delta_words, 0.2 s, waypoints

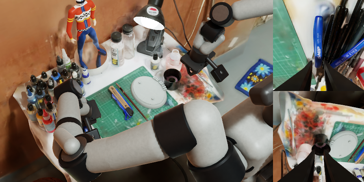R 183 967 772, -9 99 10, -71 0 -70, 15. L -177 1075 632, -6 99 13, -91 0 -41, 21. Camera 1105, 0 81 58, 100 0 0

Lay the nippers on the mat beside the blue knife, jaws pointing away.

R near 1 tipaway 0 open 1 L down 10 away 2 tipaway 1 open 2
